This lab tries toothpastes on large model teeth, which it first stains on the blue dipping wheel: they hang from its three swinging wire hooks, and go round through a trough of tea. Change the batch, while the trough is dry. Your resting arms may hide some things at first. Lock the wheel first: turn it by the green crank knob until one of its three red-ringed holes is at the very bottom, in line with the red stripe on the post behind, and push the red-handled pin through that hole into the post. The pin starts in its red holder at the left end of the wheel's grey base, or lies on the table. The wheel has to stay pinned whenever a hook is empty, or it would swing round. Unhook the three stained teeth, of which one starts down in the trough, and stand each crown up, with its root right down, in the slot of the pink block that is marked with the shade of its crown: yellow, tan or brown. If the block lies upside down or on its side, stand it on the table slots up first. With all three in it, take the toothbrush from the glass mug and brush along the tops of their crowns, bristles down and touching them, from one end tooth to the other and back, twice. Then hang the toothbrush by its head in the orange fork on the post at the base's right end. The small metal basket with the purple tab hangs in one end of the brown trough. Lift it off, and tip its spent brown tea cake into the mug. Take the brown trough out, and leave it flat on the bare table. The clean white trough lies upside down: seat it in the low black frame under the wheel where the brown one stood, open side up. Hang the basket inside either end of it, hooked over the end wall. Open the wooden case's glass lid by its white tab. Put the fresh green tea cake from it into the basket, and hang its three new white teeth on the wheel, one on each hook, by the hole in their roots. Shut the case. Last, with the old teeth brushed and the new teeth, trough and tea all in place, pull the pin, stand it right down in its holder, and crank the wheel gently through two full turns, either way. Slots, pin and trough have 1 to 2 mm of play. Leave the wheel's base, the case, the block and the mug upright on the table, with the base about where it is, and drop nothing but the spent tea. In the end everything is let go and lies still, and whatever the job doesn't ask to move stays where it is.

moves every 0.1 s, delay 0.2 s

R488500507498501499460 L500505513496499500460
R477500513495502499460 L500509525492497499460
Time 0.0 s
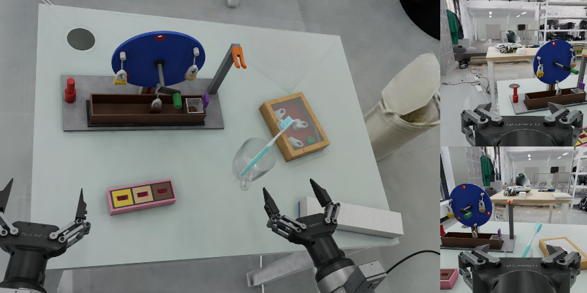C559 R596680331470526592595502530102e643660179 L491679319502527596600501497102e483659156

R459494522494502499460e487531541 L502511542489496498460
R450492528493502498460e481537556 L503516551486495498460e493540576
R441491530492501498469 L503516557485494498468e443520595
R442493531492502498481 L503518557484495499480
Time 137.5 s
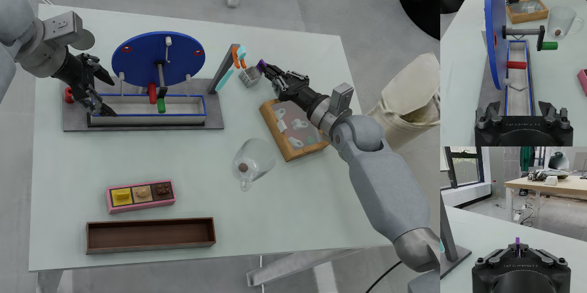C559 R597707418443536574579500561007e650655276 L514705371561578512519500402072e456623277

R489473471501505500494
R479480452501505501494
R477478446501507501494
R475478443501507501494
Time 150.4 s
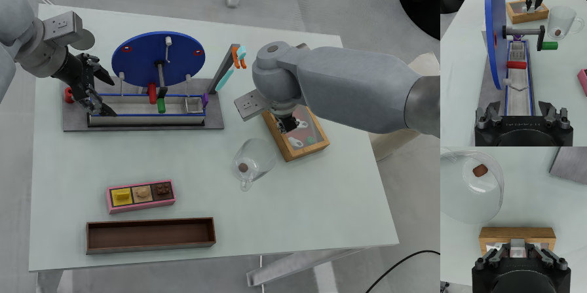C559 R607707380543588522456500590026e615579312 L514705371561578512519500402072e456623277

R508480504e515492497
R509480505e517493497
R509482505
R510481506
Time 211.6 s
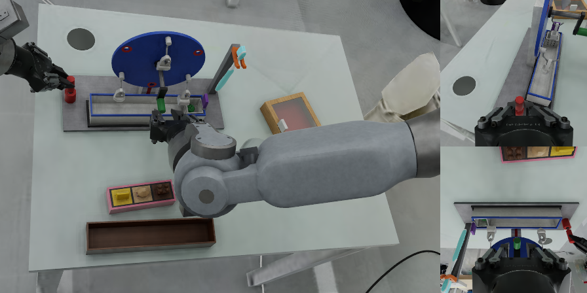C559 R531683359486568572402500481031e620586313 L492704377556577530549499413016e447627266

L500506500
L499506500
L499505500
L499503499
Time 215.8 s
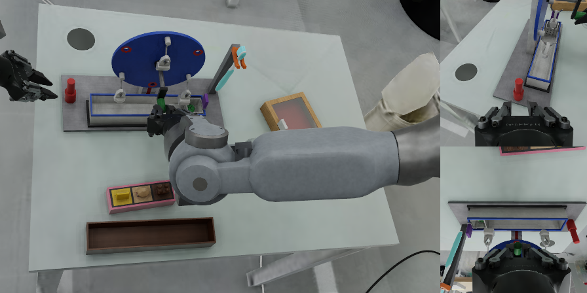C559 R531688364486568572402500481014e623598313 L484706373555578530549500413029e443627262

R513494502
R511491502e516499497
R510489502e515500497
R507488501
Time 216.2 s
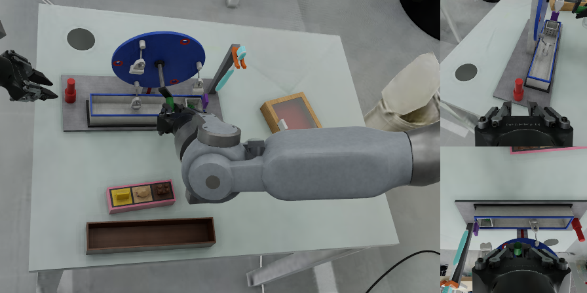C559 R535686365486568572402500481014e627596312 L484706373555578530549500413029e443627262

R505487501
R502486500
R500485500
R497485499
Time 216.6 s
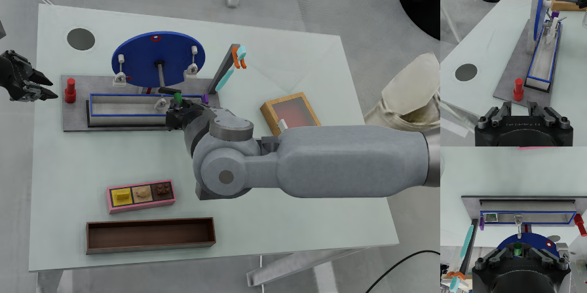C559 R538681366486568572402500481014e631595312 L484706373555578530549500413029e443627262

R495486499
R492487498
R490489498
R488491498
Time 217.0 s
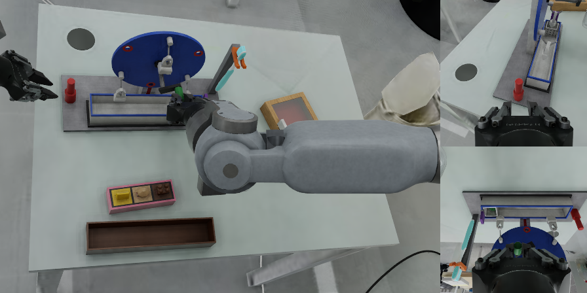C559 R536677365486568572402500481014e631593312 L484706373555578530549500413029e443627262

R487493498
R485496497
R485498497
R485501497
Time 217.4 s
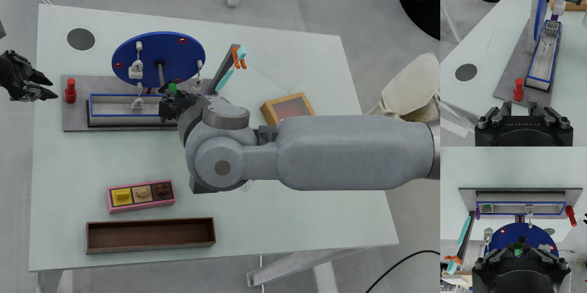C559 R532674365487568572402500482014e628592312 L484706373555578530549500413029e443627262

R485504497
R486507498
R488509498
R490511498
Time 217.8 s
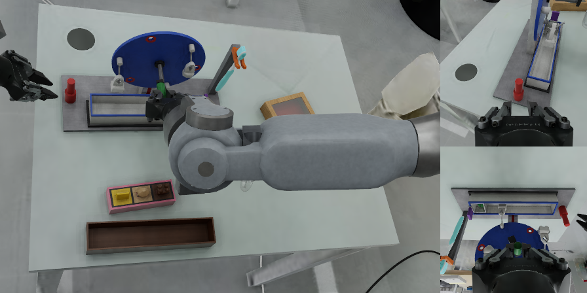C559 R526675363487568572402500481014e622593313 L484706373555578530549500413029e443627262

R492512499
R495514499
R497515499
R500515500
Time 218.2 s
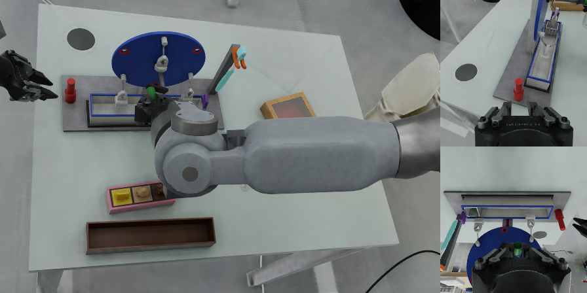C559 R524678363487568572402500481014e619595313 L484706373555578530549500413029e443627262

R502515501
R506514501e506513499
R508514501e509514498
R505509501
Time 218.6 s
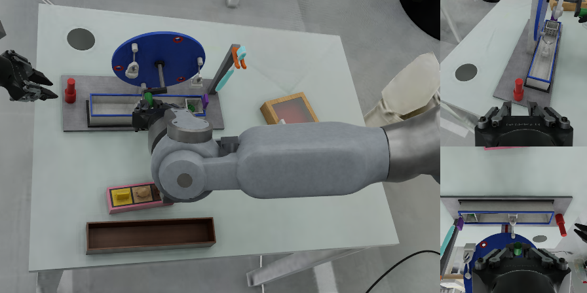C559 R524683363486568572402500481014e618598313 L484706373555578530549500413029e443627262

R506506501
R507506501
R509506502
R507504501
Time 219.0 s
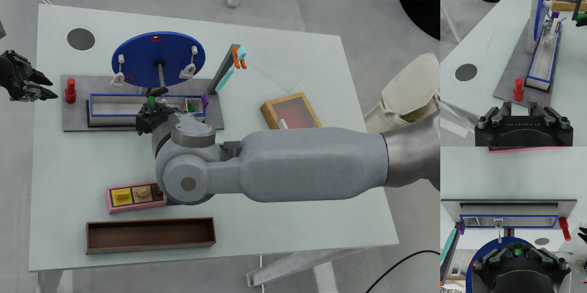C559 R526687363486568572402500481014e621601313 L484706373555578530549500413029e443627262

R507503501
R508502502
R509502502e511506498
R508501502e510506498
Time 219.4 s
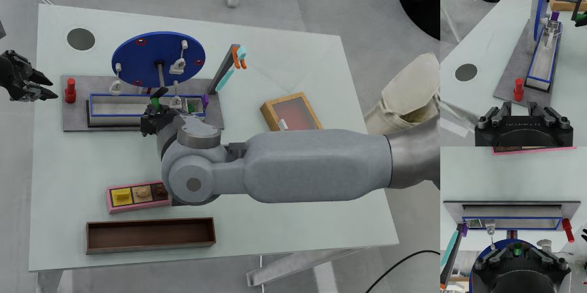C559 R528688364486568572402500481014e623602313 L484706373555578530549500413029e443627262

R505500501
R502500501
hold
hold
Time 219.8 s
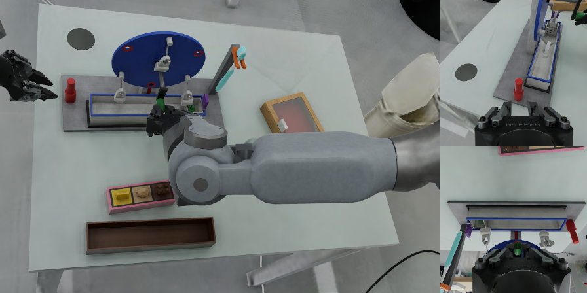C559 R530688364486568572402500481014e625603312 L484706373555578530549500413029e443627262

hold
hold
hold
R506499501
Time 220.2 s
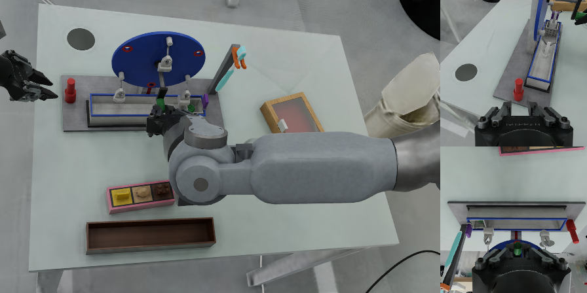C559 R530688364486568572402500481014e625603312 L484706373555578530549500413029e443627262

R511499502
R513496503
R513493503
R512491502
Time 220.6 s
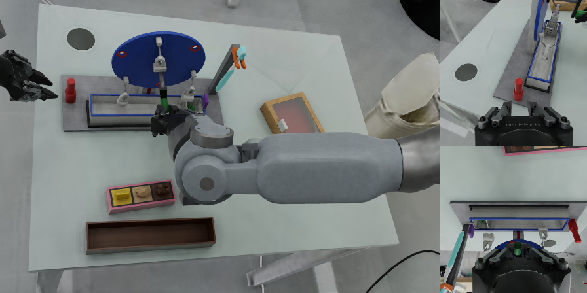C559 R533688365486569571402500481014e628602312 L484706373555578530549500413029e443627262

R510489502
R507487501
R505486501
R502485501
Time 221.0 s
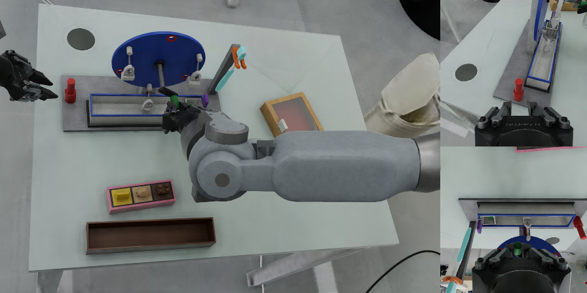C559 R537684365486568572402500481014e632600311 L484706373555578530549500413029e443627262

R500485500
R497485500
R494485499
R492487499
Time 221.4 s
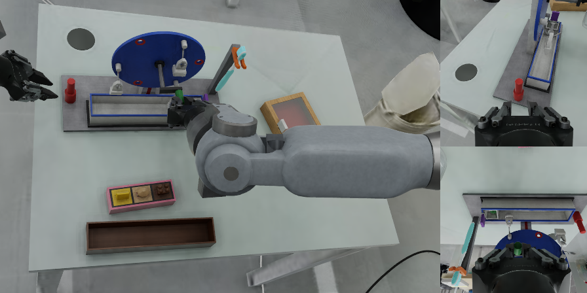C559 R537679366486569571402500481014e633597311 L484706373555578530549500413029e443627262

R490488499
R488490498
R486492497
R485495497
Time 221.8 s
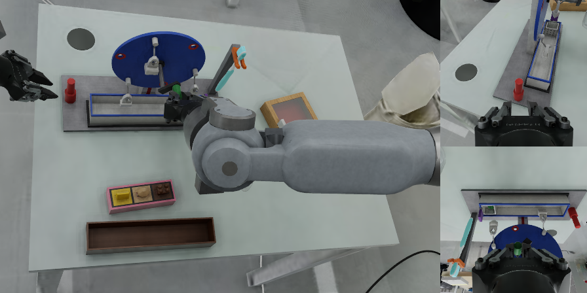C559 R535675365486569571402500481014e631596312 L484706373555578530549500413029e443627262

R484498497
R484501497
R484504497e485498502
R486507498e486499502
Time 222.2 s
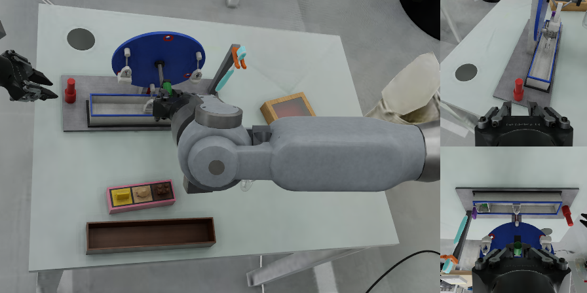C559 R529674364487568572402501481014e626595313 L484706373555578530549500413029e443627262

R488509498
R491511498
R492512499
R495514499
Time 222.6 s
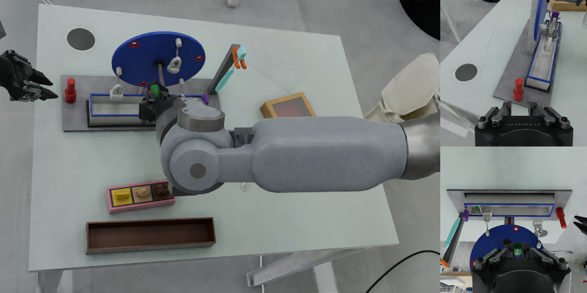C559 R525677363486568572402500481014e621597313 L484706373555578530549500413029e443627262

R497515500
R501515500
R503515501
R506514501
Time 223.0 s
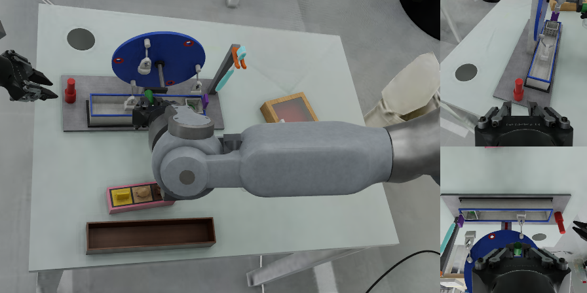C559 R523681363486568572402500481014e619599313 L484706373555578530549500413029e443627262

R508513501
R511511502
R513510502e513509498
R515507503e515508498
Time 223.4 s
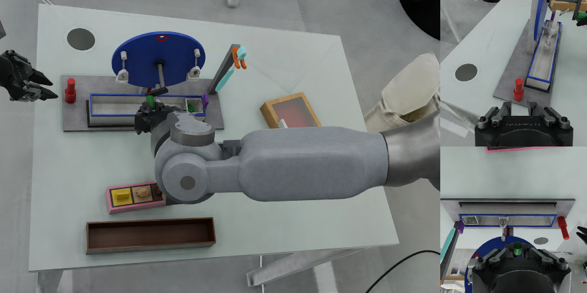C559 R525686363486568572402500481014e621601313 L484706373555578530549500413029e443627262

R516505503
R510502502
R508499502
R509498502
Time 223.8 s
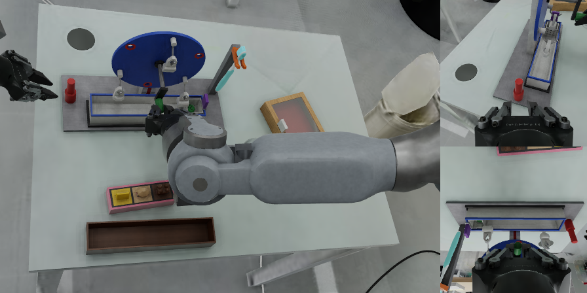C559 R530688364486569571402500481014e625603312 L484706373555578530549500413029e443627262

R510498502
R506498501
R507496502
R510493502
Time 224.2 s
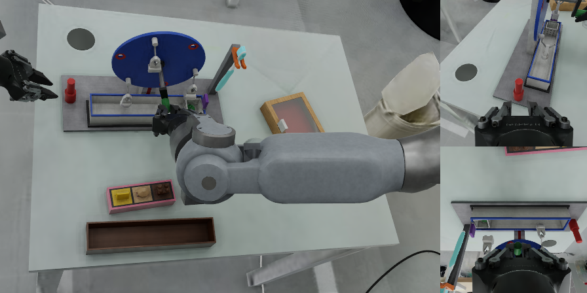C559 R533688365486569571402500481014e628603312 L484706373555578530549500413029e443627262

R507494502
R502497501
hold
hold
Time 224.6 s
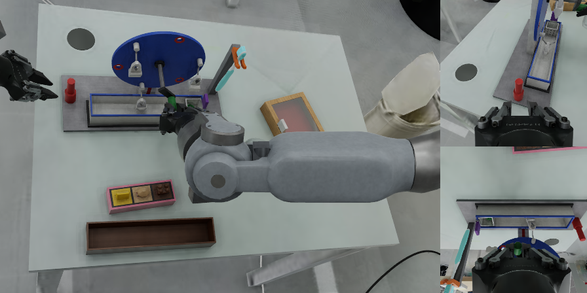C559 R535686365486569571402500481014e630601312 L484706373555578530549500413029e443627262

R500499500500500500517
R501499500500500500517
R500500500500500500514
R500501500500500500505
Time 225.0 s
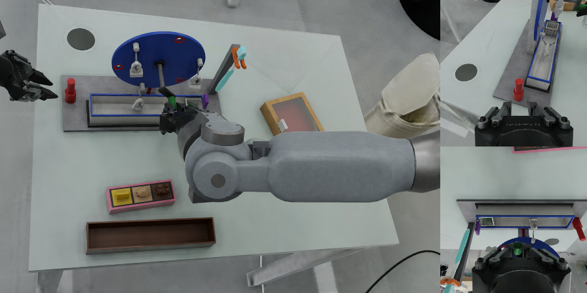C559 R535686365486569572402500481020e630601312 L484706373555578530549500413029e443627262

hold
hold
hold
hold
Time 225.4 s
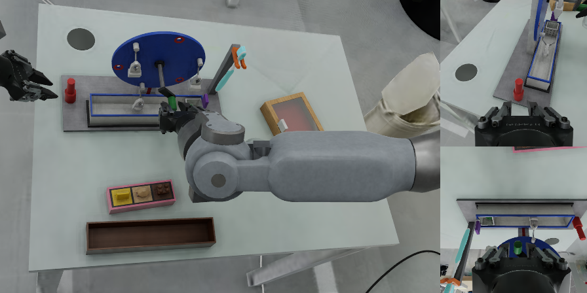C559 R535686365486568572402500481030e630601312 L484706373555578530549500413029e443627262

hold
R502493492
R503485484
R503477477
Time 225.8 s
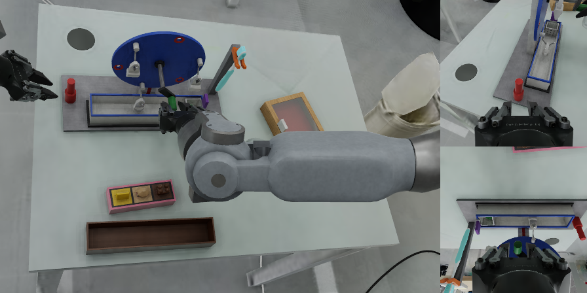C559 R536686365486568572402500481030e631601312 L484706373555578530549500413029e443627262

R502474474
R502477477
R501480480
R501488489e501485500
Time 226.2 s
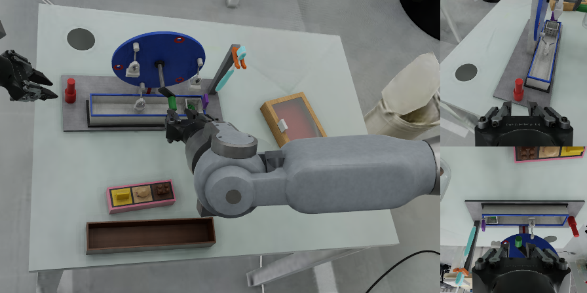C559 R538677356487568572402500481030e633596311 L484706373555578530549500413029e443627262

R499495496e499488500
hold
hold
hold
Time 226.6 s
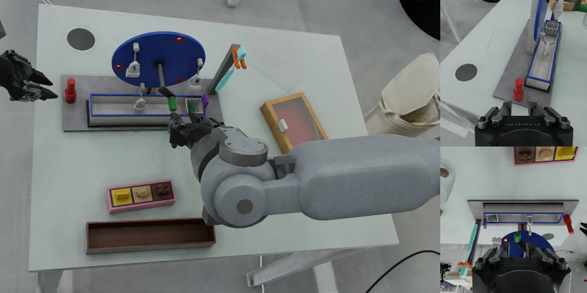C559 R538674353486568572402500481030e634593311 L484706373555578530549500413029e443627262

hold
hold
hold
hold
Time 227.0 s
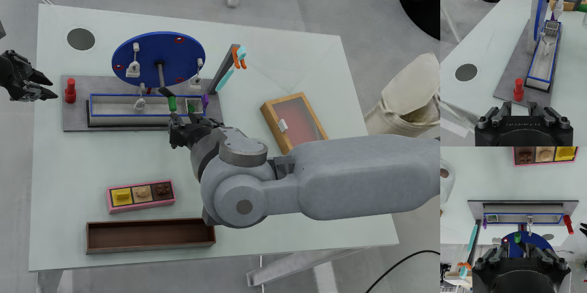C559 R538674353486568572402500481030e634593311 L484706373555578530549500413029e443627262

hold
hold
hold
hold
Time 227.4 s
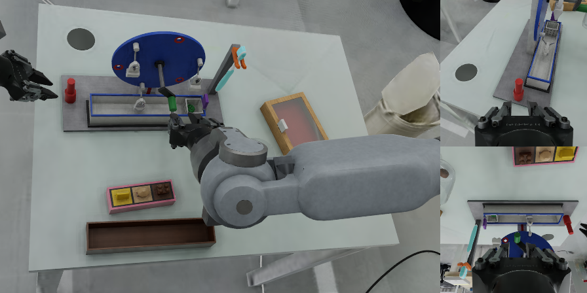C559 R538674353486568572402500481030e633593311 L484706373555578530549500413029e443627262

hold
hold
hold
hold
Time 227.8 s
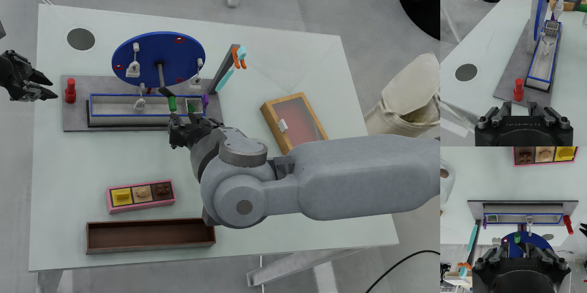C559 R538674353486568572402500481030e633593311 L484706373555578530549500413029e443627262

done
